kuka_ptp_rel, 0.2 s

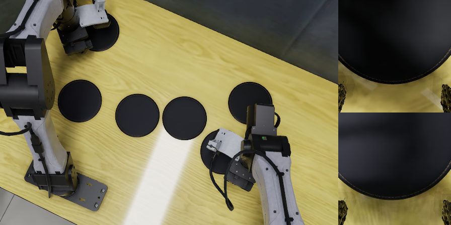R joints 19 88 47 -48 0 -67, 225 -153 23, 1 0 -100, 100 -7 1, 94. L joints 22 118 85 -56 0 66, 353 371 23, 0 0 -100, -71 -70 0, 94. Camera 62 -20 1059, 19 8 -98, 40 -92 0

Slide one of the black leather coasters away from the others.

R: PTP_REL {A1 0.15, A2 0.40, A3 -0.77, A4 1.07, A5 -0.02, A6 0.31}
L: PTP_REL {A1 -0.25, A2 0.25, A3 -0.47, A4 0.68, A5 -0.07, A6 -0.64}
